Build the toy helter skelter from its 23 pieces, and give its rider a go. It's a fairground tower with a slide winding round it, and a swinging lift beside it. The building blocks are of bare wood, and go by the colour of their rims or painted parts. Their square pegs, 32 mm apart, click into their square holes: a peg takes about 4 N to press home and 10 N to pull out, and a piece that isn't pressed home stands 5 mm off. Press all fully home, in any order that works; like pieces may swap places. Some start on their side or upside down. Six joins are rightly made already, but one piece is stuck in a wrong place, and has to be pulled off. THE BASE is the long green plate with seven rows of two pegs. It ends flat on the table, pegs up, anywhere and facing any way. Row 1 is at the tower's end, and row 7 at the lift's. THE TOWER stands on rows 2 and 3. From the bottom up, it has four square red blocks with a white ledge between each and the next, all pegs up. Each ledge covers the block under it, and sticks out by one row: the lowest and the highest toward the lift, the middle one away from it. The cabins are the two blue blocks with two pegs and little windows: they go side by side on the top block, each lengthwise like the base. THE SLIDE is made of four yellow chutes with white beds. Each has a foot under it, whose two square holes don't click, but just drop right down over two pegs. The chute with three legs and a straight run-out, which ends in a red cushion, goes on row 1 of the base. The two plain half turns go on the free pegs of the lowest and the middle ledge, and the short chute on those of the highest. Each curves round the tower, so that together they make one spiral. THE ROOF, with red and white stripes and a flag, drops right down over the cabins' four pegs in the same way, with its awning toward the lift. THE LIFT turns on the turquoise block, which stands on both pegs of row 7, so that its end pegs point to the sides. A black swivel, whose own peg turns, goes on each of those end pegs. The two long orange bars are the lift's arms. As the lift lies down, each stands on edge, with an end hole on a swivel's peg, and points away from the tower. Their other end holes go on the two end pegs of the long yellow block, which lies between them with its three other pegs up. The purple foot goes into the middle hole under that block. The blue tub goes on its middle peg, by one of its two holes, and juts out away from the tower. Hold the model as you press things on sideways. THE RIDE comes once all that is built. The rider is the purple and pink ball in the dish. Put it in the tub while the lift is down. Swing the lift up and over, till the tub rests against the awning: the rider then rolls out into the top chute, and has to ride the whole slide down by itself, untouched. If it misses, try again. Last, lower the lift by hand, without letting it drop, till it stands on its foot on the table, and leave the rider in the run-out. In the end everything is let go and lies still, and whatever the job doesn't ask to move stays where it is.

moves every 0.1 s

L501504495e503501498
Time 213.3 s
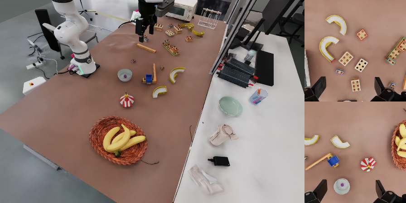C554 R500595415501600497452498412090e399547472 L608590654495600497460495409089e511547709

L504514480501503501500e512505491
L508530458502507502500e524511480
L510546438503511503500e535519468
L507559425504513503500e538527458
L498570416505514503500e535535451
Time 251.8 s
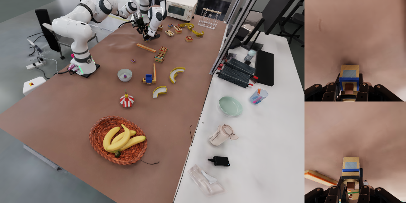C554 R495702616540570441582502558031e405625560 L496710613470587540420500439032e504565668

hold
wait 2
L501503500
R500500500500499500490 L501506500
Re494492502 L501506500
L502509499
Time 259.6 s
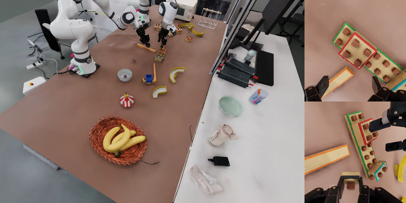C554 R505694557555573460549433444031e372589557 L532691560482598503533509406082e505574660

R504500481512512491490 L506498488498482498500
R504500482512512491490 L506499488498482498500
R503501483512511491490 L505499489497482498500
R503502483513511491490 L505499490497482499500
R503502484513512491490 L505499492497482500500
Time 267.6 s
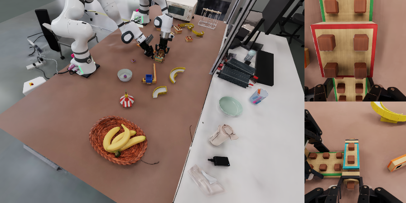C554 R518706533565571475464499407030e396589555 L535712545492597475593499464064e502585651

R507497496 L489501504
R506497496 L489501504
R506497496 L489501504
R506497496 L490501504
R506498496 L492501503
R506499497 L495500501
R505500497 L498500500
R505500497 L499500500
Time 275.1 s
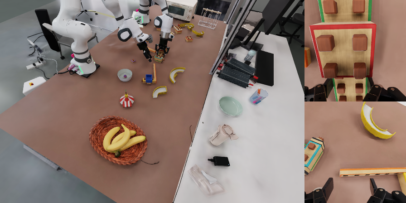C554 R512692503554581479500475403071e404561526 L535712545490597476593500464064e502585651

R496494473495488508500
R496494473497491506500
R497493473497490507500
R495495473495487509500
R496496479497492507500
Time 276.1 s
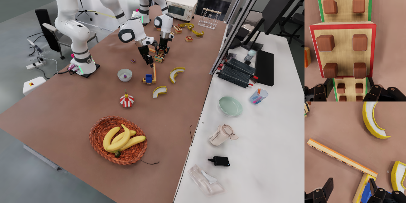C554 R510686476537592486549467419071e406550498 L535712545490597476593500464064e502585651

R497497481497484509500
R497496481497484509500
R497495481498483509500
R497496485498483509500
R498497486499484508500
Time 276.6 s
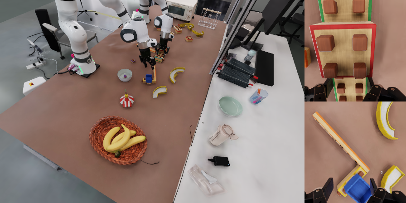C554 R508685466527596489574472438071e406548490 L535712545490597476593500464064e502585651

R498497487499484508500
R498497488500483509500
R499497488500483509500
R500498489500483508500
R499500490500483507500
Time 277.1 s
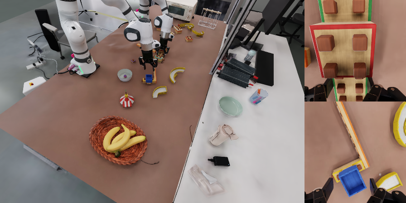C554 R508683459514599494594485469071e408549488 L535712545490597476593500464064e502585651

R498500492501485507500
R499499495501491504500
R500500496501490504500
R499502496501486505500
R499502495502490505500
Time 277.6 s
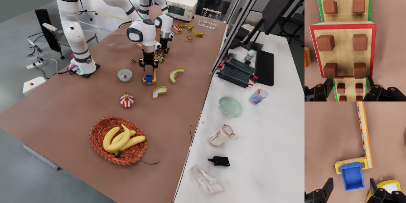C554 R507684456506600497599494490071e411550487 L535712545490597476593500464064e502585651

R501503497502489505500
R499506501502485506500
R500505501502491504500
hold
hold
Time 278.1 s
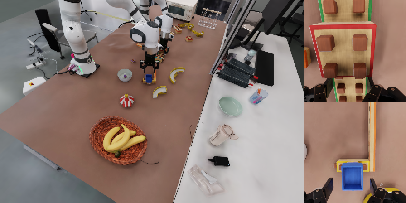C554 R507685455500600500600500505071e414552488 L535712545490597476593500464064e502585651

hold
hold
hold
hold
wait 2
R501513502
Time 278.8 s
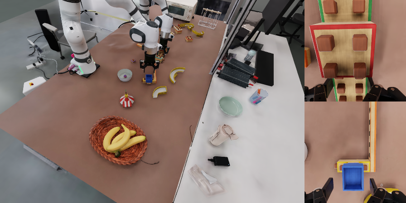C554 R507685456500600501600500505071e414552488 L535712545490597476593500464064e502585651

R501524503
R502529502
R502516500
R502508500
R501508499
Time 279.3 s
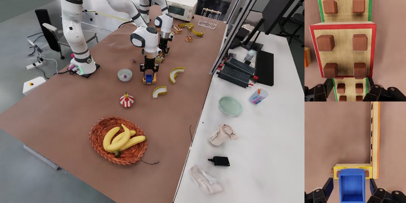C554 R507694456500600501600500505071e420556490 L535712545490597476593500464064e502585651

R501513500
R502512499
R502509499
R502507499
R502508500
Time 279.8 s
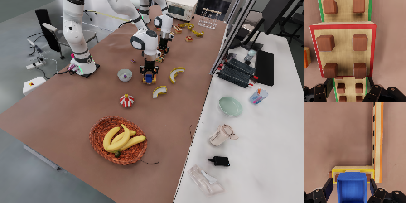C554 R507699457500600501600500505071e423558491 L535712545490597476593500464064e502585651

R502508500
R502507499
R502503498
R502501499
hold
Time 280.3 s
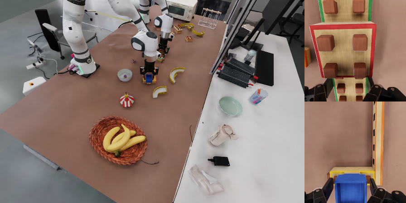C554 R507701456500600501600500505071e424559491 L535712545490597476593500464064e502585651

hold
hold
R501500499500500500460
R500500499500500500460
R500500499500500500460
R500500500500500500460
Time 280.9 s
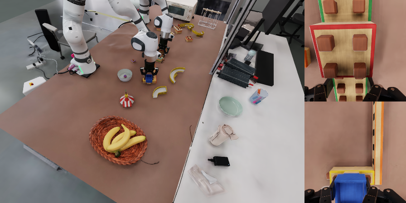C554 R507701456500600501600500505052e424558491 L535712545490597476593500464064e502585651

R500500500500500500460
R500500500500500500460
R493485512500499500460
R487470524500497500490
R481471533500495500490
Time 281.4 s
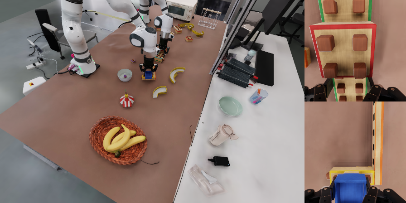C554 R505694463500600501600500508052e418555491 L535712545490597476593500464064e502585651

R480485531500494500490
R480498526499494500490
R489498519499497499490
R488493521500496500490
R486495522499494500490
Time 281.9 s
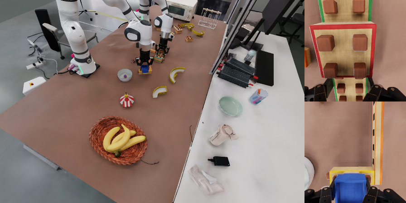C554 R497692476500600500598500518052e408549490 L535712545490597476593500464064e502585651

R481495532499494500490
R488496520500497499490
R489496516500496500490
R487496521500493500490
R484496528500493500490
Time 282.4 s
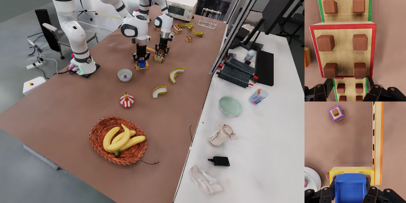C554 R489690489500600500596500528052e401547488 L535712545490597476593500464064e502585651

R484496527500493500490
R485496524499492500490
R489496519500495500490
R490496518500494500490
R490496516499491500490
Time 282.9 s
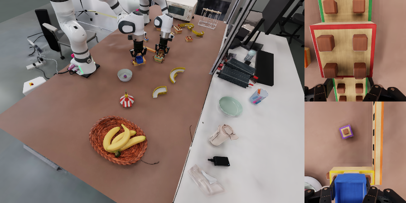C554 R483689499500600500591500541052e396545486 L535712545490597476593500464064e502585651

R485497524500490500490
R486497524500491500490
R490498516500491500490
R491498516500490500490
R493498510500494500490
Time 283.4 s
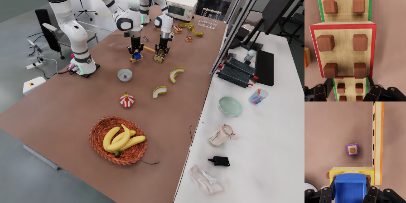C554 R477688510500600500583501556052e393544485 L535712545490597476593500464064e502585651

R494499508500494500490
R495499508500493500490
R494500509500494500490
R496500507500496499490
R497502505500496499490
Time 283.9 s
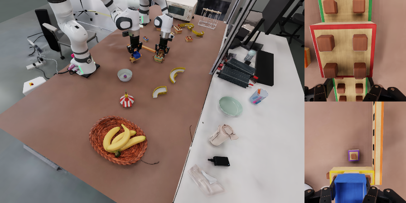C554 R475689513500600499577501564052e392544486 L535712545490597476593500464064e502585651

R496503506500496500490
R497502504
R500503501
R501505500
R501507500
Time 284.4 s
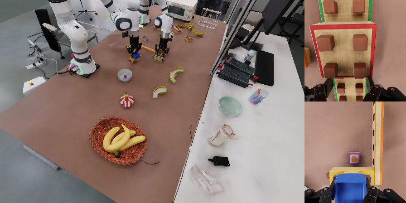C554 R474691514499600499575501566052e393544487 L535712545490597476593500464064e502585651

R500504501
hold
hold
hold
hold
hold
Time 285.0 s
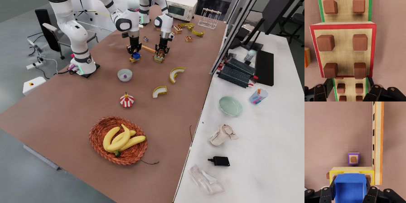C554 R475691514500600499575501566052e394545488 L535712545490597476593500464064e502585651

hold
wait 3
R496501506
R492501512
R489501516
R491501514500501500490
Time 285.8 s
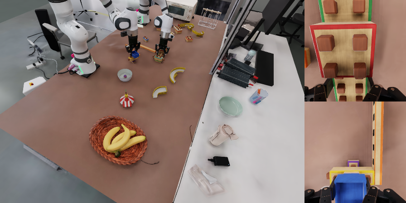C554 R471692519499600499575501566052e393544488 L535712545490597476593500464064e502585651

R495501507
R499501502
R501502500
R501502500
R501503500
R501504500
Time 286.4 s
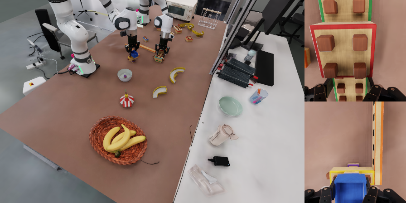C554 R470692520499600499576501565052e393545488 L535712545490597476593500464064e502585651

R501504500
R501504500
R501504500
R501505501
R501506501
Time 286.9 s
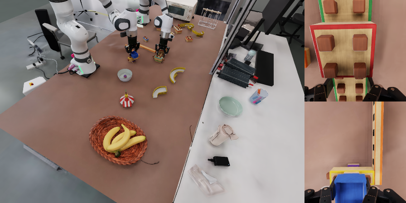C554 R470694520499600499576501565052e394545490 L535712545490597476593500464064e502585651

R501506501
R501506500
R501505500
R500505500
R499504500
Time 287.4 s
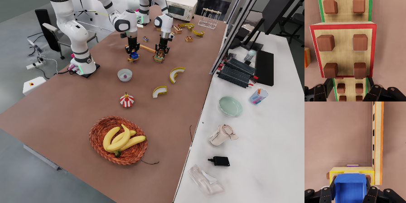C554 R470696520499600499576501565052e395545491 L535712545490597476593500464064e502585651

R498505499
R499504499
R499504499
R501503500
R502503501
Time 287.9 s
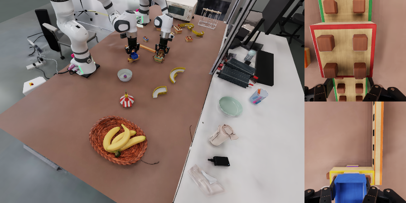C554 R470696520499600500576501565052e396545491 L535712545490597476593500464064e502585651

R502503501
R501502500
hold
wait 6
R501476500501502500490
R501452500501505501490
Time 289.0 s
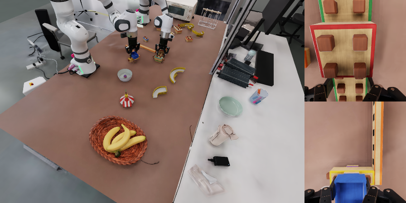C554 R471692521499600500577500564052e395545490 L535712545490597476593500464064e502585651

R507443485501510504490
R514456469501514505490
R521483464500512504490
R518494471500509503490
R517499473500509504490
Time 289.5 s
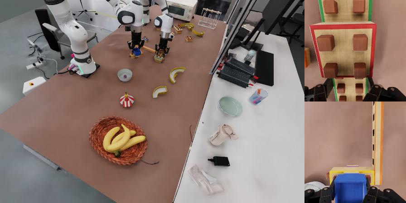C554 R479678507493600503589505546052e388544479 L535712545490597476593500464064e502585651

R513498479500506503490
R513497479500506503490
R514498477500508503490
R519499468500509503490
R513498478501506502490
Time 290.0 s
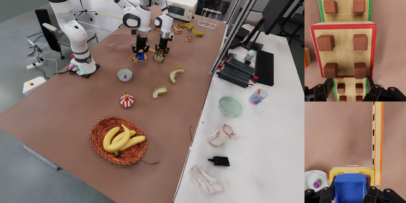C554 R486678495490599504594509534052e394545483 L535712545490597476593500464064e502585651

R511498482501506503490
R514498477500509504490
R518498471500510504490
R517499474500510504490
R515500475500512505490
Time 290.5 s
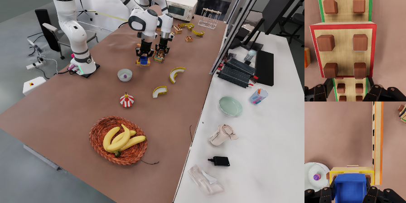C554 R495678481485599506598514516052e404548489 L535712545490597476593500464064e502585651

R512499480500509504490
R512502483500509504490
R511504483500512505490
R511512479499514507490
R509516486499515507490
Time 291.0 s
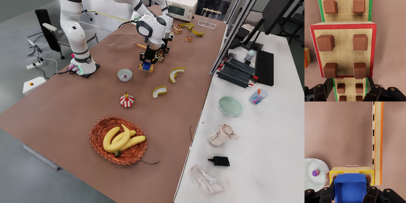C554 R501682471477597509597523494052e417555495 L535712545490597476593500464064e502585651

R504518498499514506490
R501517501499514506490
R499508501499508504490
R500506501499505502490
R500506502500505502490
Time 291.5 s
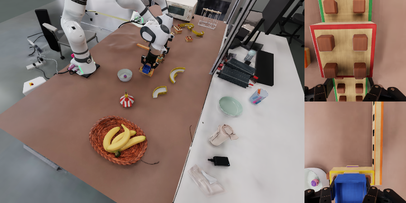C554 R502690471473596511593529477052e425561499 L535712545490597476593500464064e502585651

R499510500500505502490
R500510500500504502490
R501505502500503501490
R501503502500503502490
R500505500500504502490
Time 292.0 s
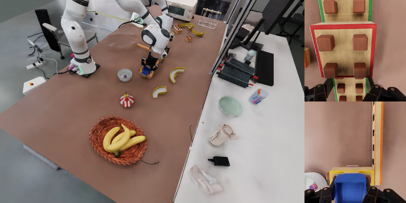C554 R502695471471595512590532470052e429564500 L535712545490597476593500464064e502585651

R500505500500504502490
R500503501
hold
R500498501
R499498500
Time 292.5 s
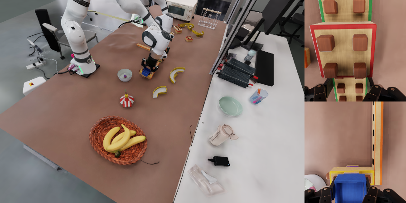C554 R502697471470595512589533468052e430565501 L535712545490597476593500464064e502585651

R499498500
R499498501
R500498501
hold
hold
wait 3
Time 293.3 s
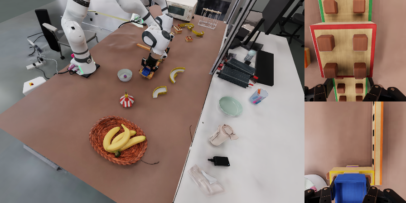C554 R502696471470594513589533468052e430565500 L535712545491597476593500464064e502585651

R500500500500500500514
R500499500500500500511
R500500500500500500511
R500500500500500500505
R506484498
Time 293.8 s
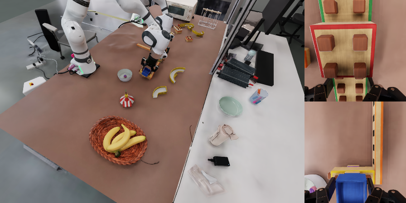C554 R502695471470594512589533468063e430565500 L535712545491597476593500464064e502585651

R513467497
R521467507
R524482517
R524502522
R524504522
